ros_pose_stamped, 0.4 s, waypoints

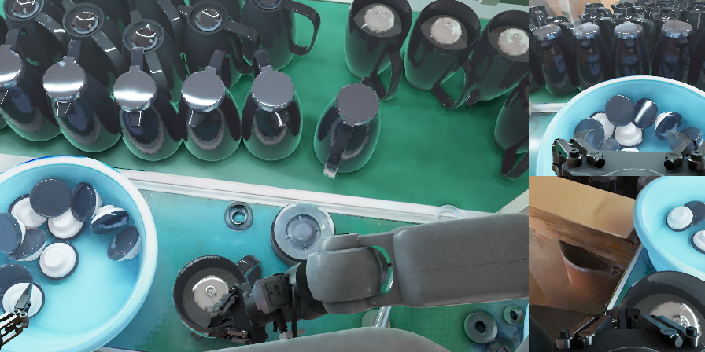R 188 39 174, -10 64 -76, 98 18 2, 10. L 304 350 231, 80 -18 -57, -25 -97 -4, 89. Camera 109 -38 1087, 34 -5 -94, -14 -99 0
right_pose: {position: {x: 0.1879, y: 0.0389, z: 0.1738}, orientation: {x: -0.599, y: -0.723, z: -0.226, w: 0.259}}
right_gripper: {position: 0.0099}
left_pose: {position: {x: 0.3042, y: 0.3497, z: 0.2307}, orientation: {x: 0.878, y: -0.122, z: 0.462, w: 0.039}}
left_gripper: {position: 0.0894}

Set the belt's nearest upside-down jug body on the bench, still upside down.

right_pose: {position: {x: 0.1848, y: 0.0385, z: 0.1649}, orientation: {x: -0.599, y: -0.723, z: -0.222, w: 0.262}}
right_gripper: {position: 0.0265}
